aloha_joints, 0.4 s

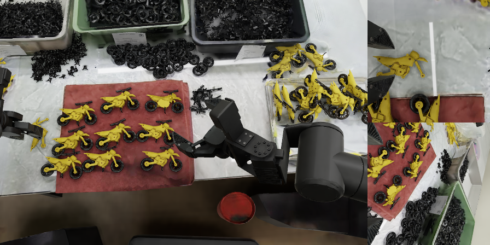R joints -54 -48 80 -125 -71 26 -28, 425 58 164, 53 66 -53, 77 -63 0, 108. L joints -49 72 -57 -77 100 70 20, 382 508 38, 10 1 -99, 9 -100 0, 47. Camera 160 50 829, 34 2 -94, 7 -100 0
[-0.851, 1.254, -0.987, -1.347, 1.737, 1.225, 0.351, 0.43, -0.936, -0.830, 1.403, -2.177, -1.233, 0.456, -0.494, 1.00]

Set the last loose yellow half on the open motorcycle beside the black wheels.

[-0.823, 1.252, -0.988, -1.371, 1.763, 1.183, 0.392, 0.44, -0.936, -0.830, 1.403, -2.177, -1.233, 0.456, -0.494, 1.00]
